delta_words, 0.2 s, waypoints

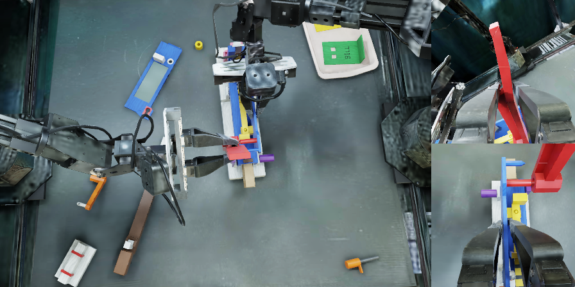R 72 746 251, 7 75 -66, -99 0 -10, 5. L 24 640 150, 100 0 6, 5 49 -87, 10. Camera 874, -1 97 24, 100 1 0

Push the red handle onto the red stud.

R right 0 tipaway 0 close 5 L right 2 down 1 away 1 tipaway 0 close 10
